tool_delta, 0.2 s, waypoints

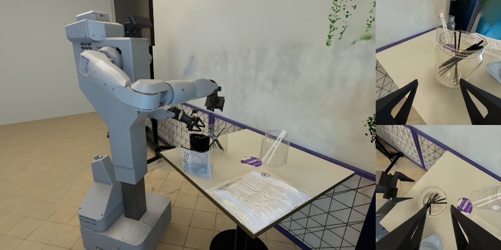R 177 376 1292, 31 74 59, 92 -7 -39, 50. L 94 540 1418, 86 40 -33, -35 0 -94, 89. Camera 675, 0 34 94, 100 0 0

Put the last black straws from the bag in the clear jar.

R496499502500500500501 L500499484500501500500
